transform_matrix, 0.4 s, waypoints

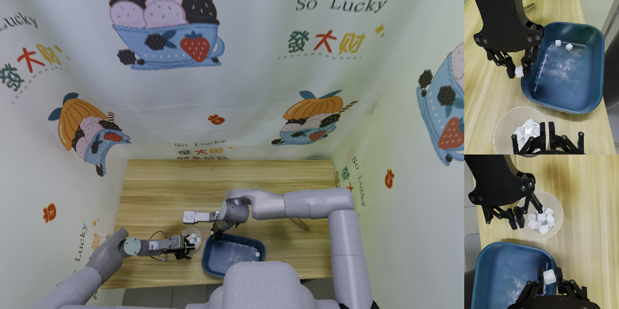R 305 140 127, -2 35 -94, 99 -9 -6, 18. L 260 231 99, 9 -76 -65, -100 -6 -7, 5. Camera 35 55 1272, 47 0 -88, -5 -100 -2
right matrix: 0.101 0.995 -0.023 0.305 0.933 -0.087 0.350 0.140 0.346 -0.057 -0.937 0.127; gripper: 0.018
left matrix: -0.017 -0.996 0.091 0.260 -0.653 -0.058 -0.755 0.231 0.757 -0.073 -0.649 0.099; gripper: 0.005

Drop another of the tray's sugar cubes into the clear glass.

right matrix: -0.016 0.994 -0.104 0.301 0.884 0.062 0.463 0.221 0.467 -0.085 -0.880 0.122; gripper: 0.006
left gripper: 0.000
